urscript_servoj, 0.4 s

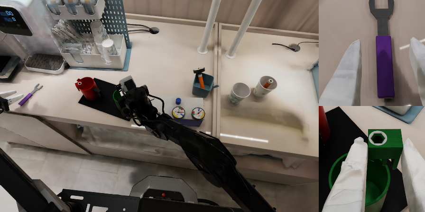R joints 54 155 -123 -14 -18 0, 452 204 152, 76 57 -33, 61 -79 3, 26. L joints 55 162 -138 45 -59 64, 422 692 59, 77 -32 -55, -37 -93 2, 40. Camera 69 30 762, 45 4 -89, 10 -100 0
servoj([0.9447, 2.7019, -2.1492, -0.2489, -0.3055, -0.0044]) # right
rq_move(188) # right
servoj([0.9686, 2.8236, -2.4164, 0.7845, -1.0288, 1.1177]) # left
rq_move(150) # left

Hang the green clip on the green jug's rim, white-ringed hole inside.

servoj([0.9373, 2.7171, -2.1616, -0.2305, -0.2948, 0.0183]) # right
rq_move(255) # right
servoj([0.9726, 2.8521, -2.4620, 0.8028, -1.0351, 1.1225]) # left
rq_move(151) # left
